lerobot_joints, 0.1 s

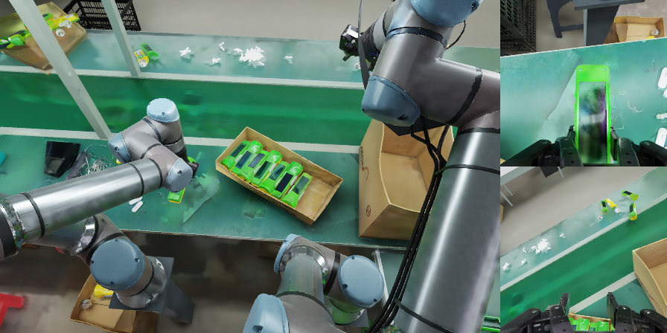R joints 69 -125 99 -103 -77 -165, 397 -249 553, 65 1 -76, -38 -87 -33, 49. L joints 54 -106 136 -116 -92 -28, 323 227 116, -5 1 -100, 13 99 0, 40. Camera -176 -35 936, 57 3 -82, 7 -100 1
{"right_j1.pos": 69.0, "right_j2.pos": -124.6, "right_j3.pos": 99.1, "right_j4.pos": -103.3, "right_j5.pos": -76.9, "right_j6.pos": -165.4, "right_grip.pos": 56, "left_j1.pos": 53.8, "left_j2.pos": -106.2, "left_j3.pos": 135.9, "left_j4.pos": -116.2, "left_j5.pos": -91.6, "left_j6.pos": -27.7, "left_grip.pos": 45}

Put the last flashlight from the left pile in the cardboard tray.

{"right_j1.pos": 69.0, "right_j2.pos": -124.6, "right_j3.pos": 99.1, "right_j4.pos": -103.3, "right_j5.pos": -76.9, "right_j6.pos": -165.4, "right_grip.pos": 56, "left_j1.pos": 53.5, "left_j2.pos": -106.6, "left_j3.pos": 135.1, "left_j4.pos": -115.3, "left_j5.pos": -91.6, "left_j6.pos": -28.0, "left_grip.pos": 0}
